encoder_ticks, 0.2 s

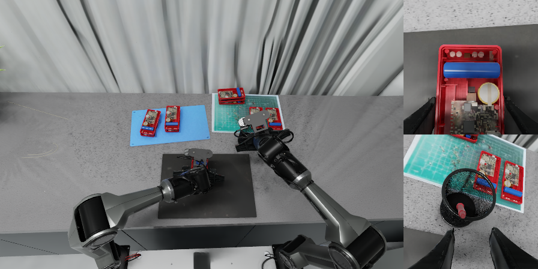R joints 29 76 -70 -31 56 22, 338 -192 168, 70 -9 -71, 19 -93 30, 31. L joints -64 96 -73 30 59 -73, 256 9 48, 55 -2 -84, -8 -100 -2, 60. Camera -95 18 821, 56 -2 -83, -1 -100 2
2384,2911,1253,1701,2690,2293,31,1322,3139,1216,2387,2714,1217,60

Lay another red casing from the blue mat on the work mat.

2384,2911,1253,1701,2690,2293,30,1284,3179,1252,2427,2706,1144,48
